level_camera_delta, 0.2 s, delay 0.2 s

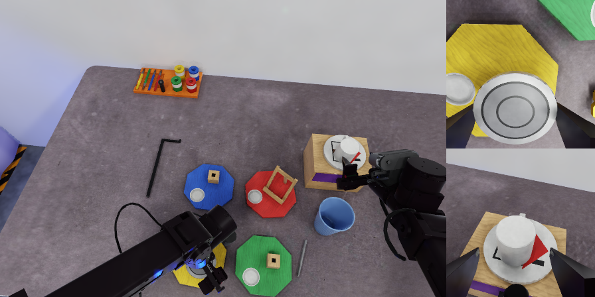R 319 602 326, -13 50 86, 99 -1 16, 70. L -62 729 115, 1 100 -1, 58 -1 -81, 74. Camera 782, -1 86 51, 100 1 0

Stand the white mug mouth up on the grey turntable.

R498509516500500500501 L500500500500500500489
